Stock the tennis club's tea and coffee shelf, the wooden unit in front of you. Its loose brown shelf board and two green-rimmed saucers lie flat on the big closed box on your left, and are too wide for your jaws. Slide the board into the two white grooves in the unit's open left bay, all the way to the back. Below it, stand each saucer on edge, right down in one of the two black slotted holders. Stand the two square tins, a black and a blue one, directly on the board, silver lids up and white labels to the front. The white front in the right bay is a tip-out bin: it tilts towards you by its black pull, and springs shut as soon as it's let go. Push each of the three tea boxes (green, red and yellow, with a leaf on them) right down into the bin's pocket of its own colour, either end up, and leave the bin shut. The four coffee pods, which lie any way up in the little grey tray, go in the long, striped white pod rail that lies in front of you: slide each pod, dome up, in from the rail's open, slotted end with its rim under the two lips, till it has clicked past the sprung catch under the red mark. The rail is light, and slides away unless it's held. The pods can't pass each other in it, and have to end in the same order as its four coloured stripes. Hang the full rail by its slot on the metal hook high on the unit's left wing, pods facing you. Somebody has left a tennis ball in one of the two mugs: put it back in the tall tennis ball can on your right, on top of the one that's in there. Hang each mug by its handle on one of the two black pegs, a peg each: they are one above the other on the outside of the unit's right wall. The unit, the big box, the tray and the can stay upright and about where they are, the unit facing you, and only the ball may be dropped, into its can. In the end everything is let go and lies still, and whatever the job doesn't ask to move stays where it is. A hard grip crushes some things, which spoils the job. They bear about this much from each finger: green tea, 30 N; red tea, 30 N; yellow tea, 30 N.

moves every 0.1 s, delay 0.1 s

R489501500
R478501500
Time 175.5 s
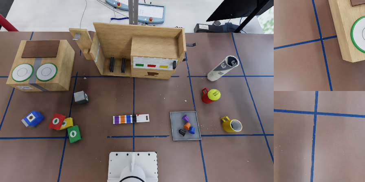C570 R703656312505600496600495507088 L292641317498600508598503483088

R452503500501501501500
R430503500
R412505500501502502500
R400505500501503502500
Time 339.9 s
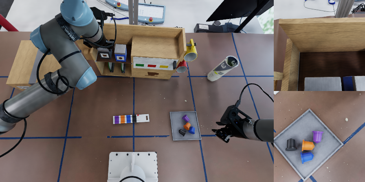C570 R602667263486598511565501576043 L460640362502594533600500493057

hold
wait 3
L500503503499498500490
L501507507499497500490
L501510507499497500490
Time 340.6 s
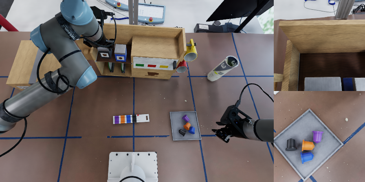C570 R602667263486598511565501576043 L460640362502594533600500493057

L501512506
L501510504499498500514
L500507502499499500510
L501504500500499500510
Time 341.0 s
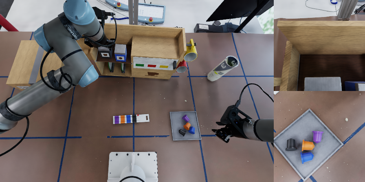C570 R602667263486598511565501576043 L460643364501595532600500496057

L501503499500500500510
L501502499500500500510
L501502499
L501502498
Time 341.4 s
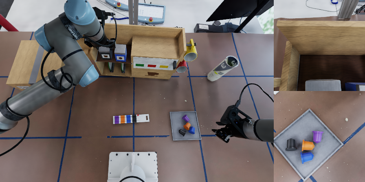C570 R602667263486598511565501576043 L460643364501595533600500496067

L500502499
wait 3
L499490496
L499480493
L499464486500498500500
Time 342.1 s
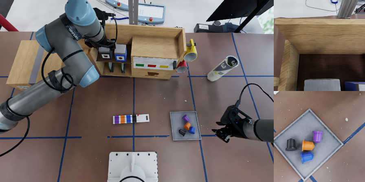C570 R602667263486598511565501576043 L460643363501595532600500496067

L499451481499495499500
L502458472498477492500
L507470464497460486500
L510488457496442481500
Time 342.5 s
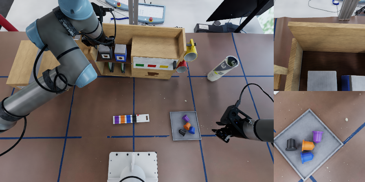C570 R602667263486598511565501576043 L460633358501595531600497506067

L512502452495429478500
L513513449494422476500
L513517448494417476500
L513521447494415476500
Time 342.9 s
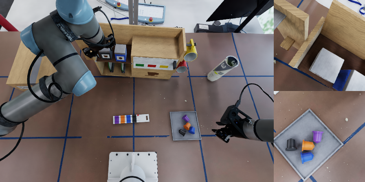C570 R602667263486598511565501576043 L463634347501596528578482560067

L514524446494412477500
L514527444494410478500
L515529443494407479500
L515532442494404480500
